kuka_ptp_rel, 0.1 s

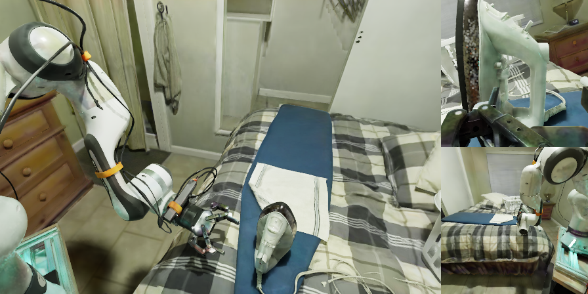R joints 55 50 -38 -136 -83 118 13, 469 -160 145, 38 -92 -2, -89 -36 -27, 89. Camera 214 -405 714, 52 62 -59, 78 -63 2

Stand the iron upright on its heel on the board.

PTP_REL {A1 -0.14, A2 -0.02, A3 0.03, A4 -0.01, A5 -0.11, A6 0.01, A7 0.06}
GRIP(88.3)
